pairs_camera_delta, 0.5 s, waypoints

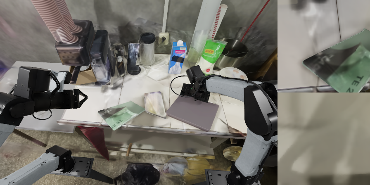R 315 14 826, 20 21 96, 92 29 -26, 98. L -251 20 575, 29 -5 96, 96 -2 -29, 76. Camera 868, -4 -58 -81

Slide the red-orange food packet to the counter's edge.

R: position x=-25 y=+47 z=-17 rotation rx=-4.6 ry=-7.8 rz=-10.1 | L: position x=+43 y=+40 z=-1 rotation rx=+2.1 ry=+6.6 rz=-8.7 grip=-1
